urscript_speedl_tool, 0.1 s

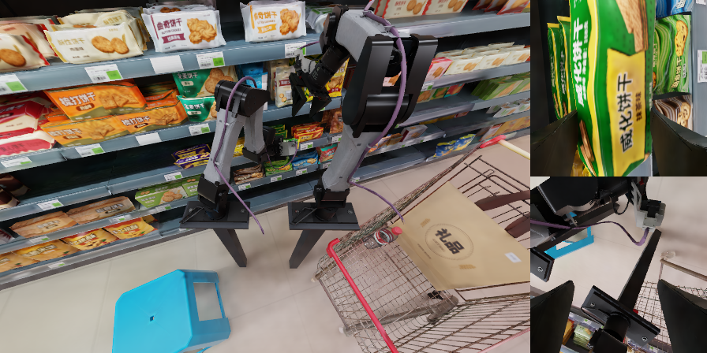R 126 335 533, -44 89 16, 84 34 43, 79. L 43 610 648, 50 52 69, 15 73 -66, 62. Camera 441, -1 79 61, 100 1 0

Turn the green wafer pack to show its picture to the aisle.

speedl(in_tool([0.000, 0.000, 0.000, 0.00, 0.00, 0.00]), a=5) # right
rq_move(23) # right
speedl(in_tool([-0.051, -0.018, 0.045, -0.03, -0.09, -0.01]), a=5) # left
rq_move(92) # left
